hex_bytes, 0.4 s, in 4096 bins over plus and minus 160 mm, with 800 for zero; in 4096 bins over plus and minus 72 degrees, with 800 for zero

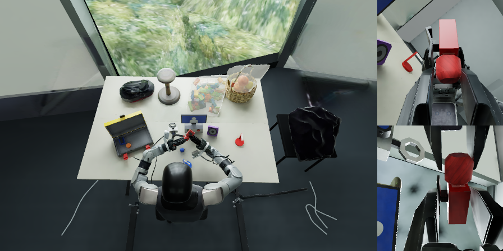R 4 1014 479, -80 -39 45, 6 -80 -59, 28. L -25 1018 462, 92 -20 33, 5 -79 -62, 23. Camera 1193, 0 88 47, 100 0 0

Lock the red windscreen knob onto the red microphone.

80F7FE7FF800800800FFF8007FF7FF801800805FFF
